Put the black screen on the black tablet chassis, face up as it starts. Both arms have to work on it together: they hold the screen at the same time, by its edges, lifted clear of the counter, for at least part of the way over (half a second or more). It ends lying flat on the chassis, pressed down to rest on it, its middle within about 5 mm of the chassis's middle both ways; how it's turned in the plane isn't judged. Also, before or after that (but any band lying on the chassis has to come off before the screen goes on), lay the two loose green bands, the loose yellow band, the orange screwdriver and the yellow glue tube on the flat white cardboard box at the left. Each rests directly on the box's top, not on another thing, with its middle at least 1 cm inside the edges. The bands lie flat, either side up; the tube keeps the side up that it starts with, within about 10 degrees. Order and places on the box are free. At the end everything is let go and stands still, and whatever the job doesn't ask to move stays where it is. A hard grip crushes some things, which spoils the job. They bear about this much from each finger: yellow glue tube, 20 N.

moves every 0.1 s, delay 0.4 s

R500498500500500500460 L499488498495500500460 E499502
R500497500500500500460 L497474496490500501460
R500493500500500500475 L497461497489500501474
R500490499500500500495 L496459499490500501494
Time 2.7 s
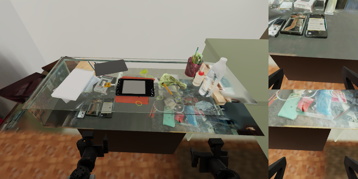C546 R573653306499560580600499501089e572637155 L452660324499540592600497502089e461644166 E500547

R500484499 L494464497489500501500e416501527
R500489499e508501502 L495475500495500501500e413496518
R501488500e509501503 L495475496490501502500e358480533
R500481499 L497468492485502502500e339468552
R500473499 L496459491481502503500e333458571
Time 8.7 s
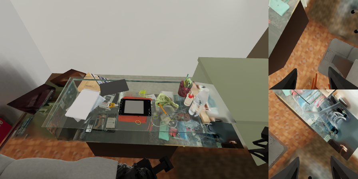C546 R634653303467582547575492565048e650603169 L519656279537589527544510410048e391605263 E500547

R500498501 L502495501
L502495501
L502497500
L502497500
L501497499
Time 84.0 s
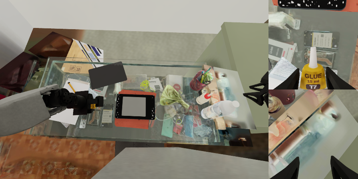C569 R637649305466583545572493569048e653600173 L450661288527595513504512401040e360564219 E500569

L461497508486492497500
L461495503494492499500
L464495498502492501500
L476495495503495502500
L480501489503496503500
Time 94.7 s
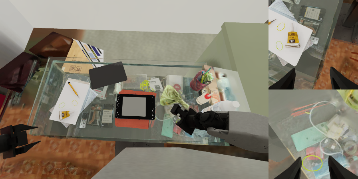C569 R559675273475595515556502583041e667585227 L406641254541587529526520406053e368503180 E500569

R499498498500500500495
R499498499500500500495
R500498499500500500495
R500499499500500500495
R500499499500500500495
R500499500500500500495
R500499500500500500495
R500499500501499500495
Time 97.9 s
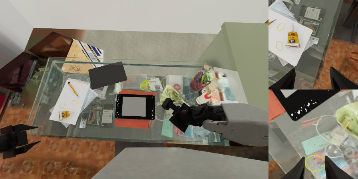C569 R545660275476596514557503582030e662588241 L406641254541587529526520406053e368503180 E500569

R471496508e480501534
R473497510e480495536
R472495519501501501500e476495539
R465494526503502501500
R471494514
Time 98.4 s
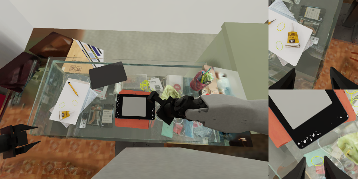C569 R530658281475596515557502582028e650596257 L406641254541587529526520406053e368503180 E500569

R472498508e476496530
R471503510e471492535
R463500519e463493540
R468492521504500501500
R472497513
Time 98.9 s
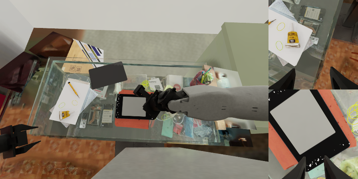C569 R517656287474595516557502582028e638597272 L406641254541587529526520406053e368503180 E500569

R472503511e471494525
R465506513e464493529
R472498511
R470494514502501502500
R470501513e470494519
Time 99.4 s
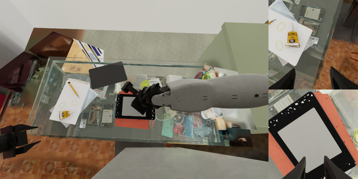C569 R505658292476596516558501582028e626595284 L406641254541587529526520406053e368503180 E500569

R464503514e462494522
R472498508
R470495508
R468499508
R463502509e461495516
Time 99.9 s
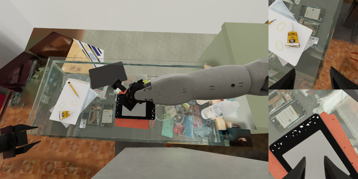C569 R492661296476596515559502581028e612594293 L406641254541587529526520406053e368503180 E500569

R472499504e471490514
R471495503
R467497505
R461499507
R471497502
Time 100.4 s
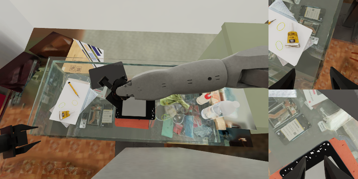C569 R477662299476596516559501581028e597593299 L406641254541587529526520406053e368503180 E500569

R471497500500501501500e471493507
R467499502e467494506
R462500506
R470494503
R471495500
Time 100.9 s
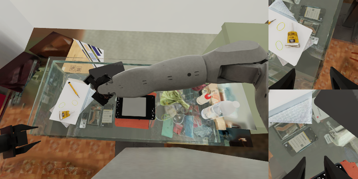C569 R463660301475596516558502581028e582592303 L406641254541587529526520406053e368503180 E500569

R468498502
R462500505
R472498500
R470496497
R466498499
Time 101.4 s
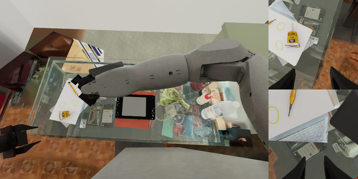C569 R449660302475596516560502580028e569592304 L406641254541587529526520406053e368503180 E500569

R462500505
R473497501
R470497497500500501500
R465499499
R463501504
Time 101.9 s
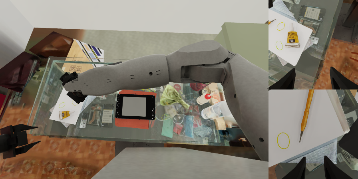C569 R435661304476596517560501580028e555592302 L406641254541587529526520406053e368503180 E500569

R473497499
R476501497
R478508499
R481510504e480509486
R485509501e484510487
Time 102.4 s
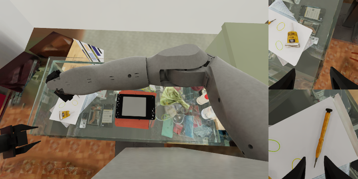C569 R421661305476596517561501579028e541592299 L406641254541587529526520406053e368503180 E500569

R486508497
R489505500
R491500499
R495502499
R498505501
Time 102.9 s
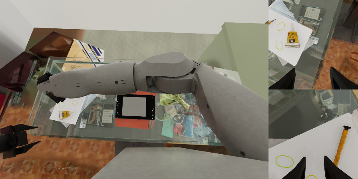C569 R412665305476596516561502579028e532594294 L406641254541587529526520406053e368503180 E500569

R500507502
R499507502
R498506500e498508493
R498503499
R498501497
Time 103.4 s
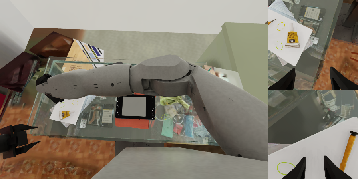C569 R410667305475596516560502580028e530595292 L406641254541587529526520406053e368503180 E500569

hold
R499498501
R499498501
R499498501
hold
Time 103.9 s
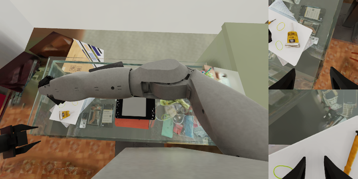C569 R410670304475596516560502580028e530597290 L406641254541587529526520406053e368503180 E500569

hold
R506486505500497501512 L511499504500505501489
R512474510499493502512 L522500507500510501489
R516466515499491503507 L529500510501513501493
R525473527500492502500 L530502508500513501500
R531481529500492502500 L528502507500512501500
R533485528500492502500 L528502508500512501500
R522491518500495501500 L517501504500508501500
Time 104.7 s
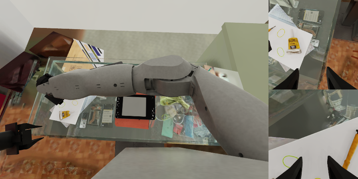C569 R410663303472595512554506584039e533595293 L411641256542587527517521404042e367506181 E500569

R521492518500495501500e520481514 L518501505500508500500
R524491518499492502500e524477515 L522501506500510501500
R529489521499491502500 L526501509501512502500
R522490523501497501500 L521501505500508500500
R525492525501496500500 L520501504500508500500
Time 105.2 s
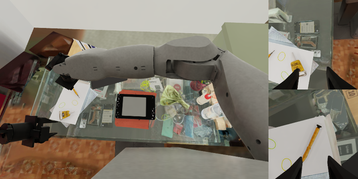C569 R423655316467594507543508590039e547587303 L423642261545588518497522402042e363514187 E500569

R526491520499491502500 L522501506500510501500
R531491523498489502500 L526501510501512501500
R520491519500494502500 L521500506500508500500
R521489524501496502500 L521501504500508500500e496516516
R523489522499492503500 L522501506500510501500e496521518
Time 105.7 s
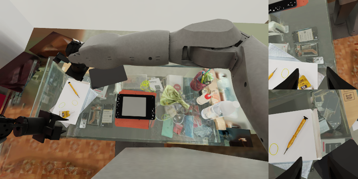C569 R432651323463593500529512595039e557578309 L432643264544589511480521404042e360521193 E500569

R530490525499490503500 L526502507500512501500
R519491521501494502500e517496501 L520503502500508500500
R522489525501495502500e519501500 L521501505501508500500
R524492520498491503500 L523500507501511501500
R532499520498489502500 L528500509501512501500
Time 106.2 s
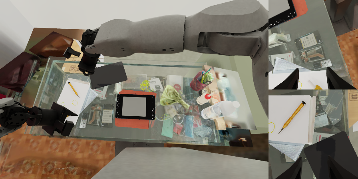C569 R443649329460591489511517598039e566568313 L441643268543590503463521410042e358531200 E500569

R530490526499489503500e518496500 L533500508501512500500
R529482532500490504500e519501499 L530501507501513501500
R528488529499491504500 L528500507501513501500
R532502523498492502500 L530500506501513500500
R531503524499492502500e512511496 L531500506501513500500
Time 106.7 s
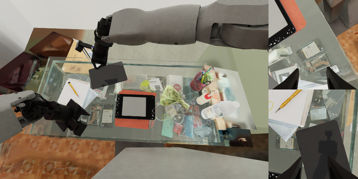C569 R455646338460589480493519598039e573563314 L453645270541591495446520418042e357546209 E500569

R526499522499493502500e511518495 L528500506501512500500
R514502511499498502500 L529500506501513500500
R508507502 L521500505501510500500
R502503497 L524500505501510500500
R500500498e503519494 L519500503501508501500
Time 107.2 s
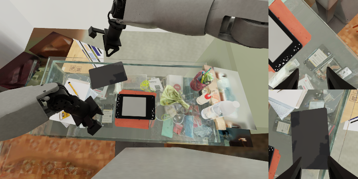C569 R468640352459587472475519595039e579563314 L466646271536592486428518433042e360565220 E500569

R500500498e503524493 L512499504501504500500e508517507
R500505495 L517500502500508500500e513524512
R504507496 L516502499500508501500
R502497502 L524503500500510501500
R500493503e501517494 L520500502501508500500
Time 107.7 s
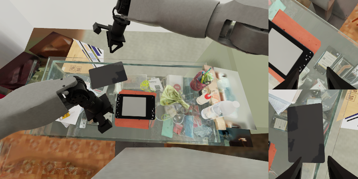C569 R470639356458586472474518595039e581568312 L476646274532593482417518447042e366580230 E500569

R499494503e500518494 L513498503501505499500
R500502499 L519500503500509500500
R504509496 L527502504500515503500
L529500505501512500500
R499494503 L535499504501514499500e530521532
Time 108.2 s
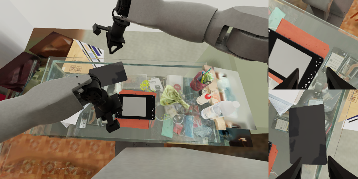C569 R470639355458586472474518595039e581573311 L484647274528594478411517459042e373591237 E500569

R499494504e499508497 L534501504501517502500
R500498501e499509497 L523500507502511501500
L531499505502512499500
R502505497 L533503502501516502500e533504541
L524503503501511502500e523493537
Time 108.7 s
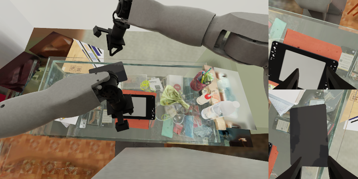C569 R470642354458586471474520595039e582577310 L494649275519594472403513478042e383600248 E500569

R499496501 L529501505502514501500e528493541
R499496502 L531501507502518501500
R500498501 L534505507502519502500
L537507501501519502500e543494542
L534510496500519502500e542487542
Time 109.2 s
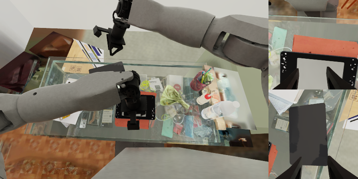C569 R471642354459586471474520595039e581578309 L506652275510595470401511500042e397604263 E500569

L534508501501521502500e544484543
L535507508503520502500
Re499504498 L535507505503519502500
Re499505498 L532510498501519502500e547489527
L527513495500517502500e542485526
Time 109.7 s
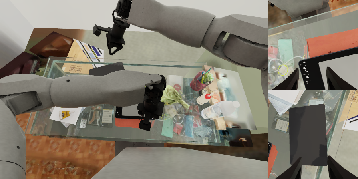C569 R470642354458586471474519595039e581579309 L520657275496595469406507532042e414603280 E500569

R500502498 L520505502502512501500
L518502506502506500500
L511508502501503500500
R500498500 L508511500500502501500e513496505
L506510497e511495505
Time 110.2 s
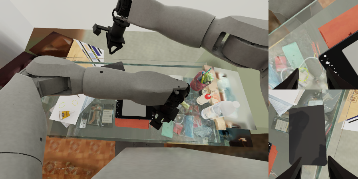C569 R470641355458586471474519595039e581579309 L534663275484595474420503560042e434599293 E500569

L505507500500502501500
L508502502
L507503501500502499500
L506504500
L505505499500501500500
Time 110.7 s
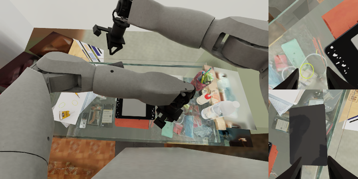C569 R471641354458586471474519595039e581580309 L538667276481595476423501564042e441598296 E500569

L504503498
L502501498
hold
hold
hold
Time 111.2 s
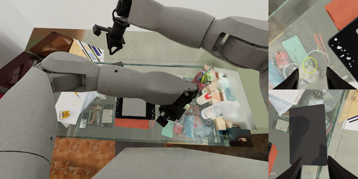C569 R471641354458586471474519595039e581580309 L541669278481596477425501566042e444599296 E500569

L500503498500500500495
L500505497500500500495
L499505497
L499506496
L499506497
L499505497
L499505497
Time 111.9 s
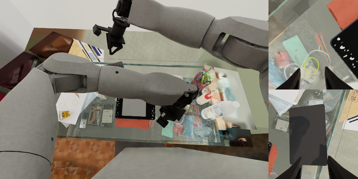C569 R471641354458586471474519595039e581580309 L541670277482596477425501566037e444600296 E500569

L499505499
L499505499
L500505499
L500505499
L500505499
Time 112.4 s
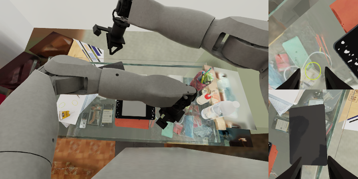C569 R471641354458586471474519595039e581580309 L541672276482596477425501566037e444601295 E500569

L500505498
L500505498
L500500500
hold
hold
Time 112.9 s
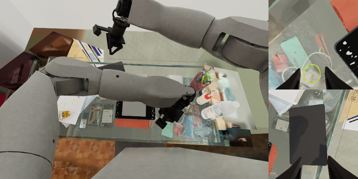C569 R471641354458586471474519595039e581580309 L541675276482596477425501566037e444602294 E500569

hold
L500500500500500500495
L500500500500500501495
L499500500500500501495
L499500500500500500495
L499500500500500500495
L499499501501500501495
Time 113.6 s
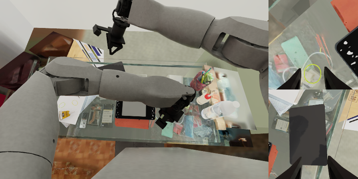C569 R471641354458586471474519595039e581580309 L541675276482596477425502566034e444602294 E500569

L499499501501500501495
L499499501500501500495
L500499500500500500495
L500499499500500500495
L500493499500500500508
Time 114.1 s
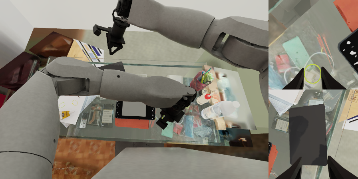C569 R471641354458586471474519595039e581580309 L542675276482595476425502566026e445602294 E500569

L500488500
L500476501
L502465501
L502475502
L503488504
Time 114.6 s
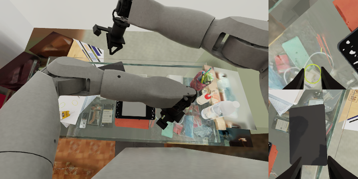C569 R471641354458586471474519595039e581580309 L541674276481595477426501567025e446602295 E500569

L501496501
hold
L500498499
L500498499
hold
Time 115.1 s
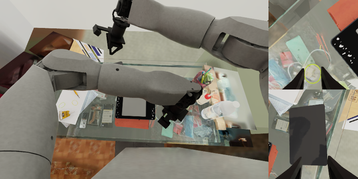C569 R471641354458586471474519595039e581580309 L542665276481596478426501567025e445597297 E500569

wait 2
L487493503500495500500
L473488506500490500500
L464486510500488500500
L462491512500488500500
L463495511500488499500
L463497510500488500500
L475498506500493500500
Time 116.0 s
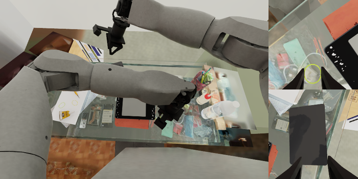C569 R471641354458586471474519595039e581580309 L535663276482595476421501561025e438596296 E500569

L476498507500493500500e472500485
L472498507500490499500e467500480
L465499506500488499500
L471502505500492501500
L473501506500492501500
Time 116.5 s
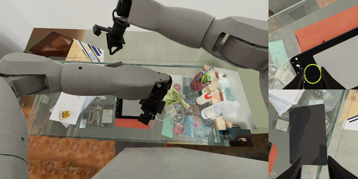C569 R471641354458586471474519595039e581580309 L518662281487595473411500545025e418593290 E500569

L472499506500491500500
L466498506500489499500e465496472
L473499507500492500500e475499478
L472502505500492501500
L469502503499490500500
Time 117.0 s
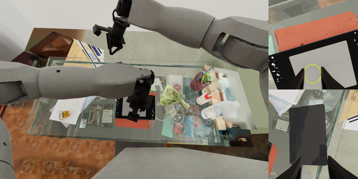C569 R471641354458586471474519595039e581580309 L505661283492595471405501531025e404591282 E500569

L466499505499488499500
L472499505500492501500
L473499507501492501500
L472499507500490500500e478493476
L466498508500488499500e475490470
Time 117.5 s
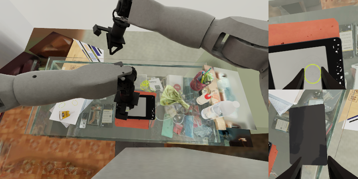C569 R471641354458586471474519595039e581580309 L492661285498595470401502515025e392589271 E500569

L473501503500492500500
L472502502499492501500
L471500505499490500500
L465499507500488500500
L473499506500492501500
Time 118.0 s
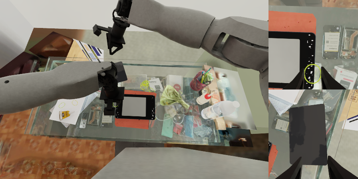C569 R471641354458586471474519595039e581580309 L477660290502596472400502498025e380584260 E500569

L473499506500492500500
L471499507500490499500
L465498508500488500500
L472499505500492501500
L473499506500492500500
